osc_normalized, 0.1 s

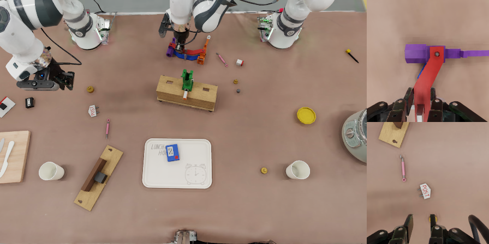R 429 -456 263, 0 0 -100, 1 -100 0, 26. L 108 -14 62, 0 -2 -100, -97 24 0, 26. Camera 852 20 1050, -33 -2 -94, -1 100 -2

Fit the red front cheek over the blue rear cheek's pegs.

[0.000, 0.000, 0.000, 0.000, 0.000, 0.000, 0.38, 0.000, 0.000, 0.000, 0.000, 0.000, 0.000, 0.04]
